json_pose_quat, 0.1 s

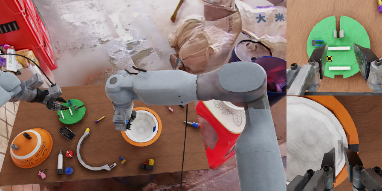R 437 81 552, 0 0 -100, 18 98 0, 15. L 554 371 550, 17 -39 -91, -92 -40 0, 39. Camera 103 31 1381, 50 -4 -87, -8 -100 0
{"right": {"position": [0.437, 0.081, 0.552], "rotation": [0.000, -0.089, -0.996, -0.001], "gripper": 0.015}, "left": {"position": [0.554, 0.371, 0.550], "rotation": [0.118, 0.815, -0.537, 0.182], "gripper": 0.039}}

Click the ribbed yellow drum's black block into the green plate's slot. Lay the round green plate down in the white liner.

{"right": {"position": [0.436, 0.080, 0.563], "rotation": [0.000, -0.088, -0.996, -0.001], "gripper": 0.016}, "left": {"rotation": [0.119, 0.815, -0.537, 0.181], "gripper": 0.040}}
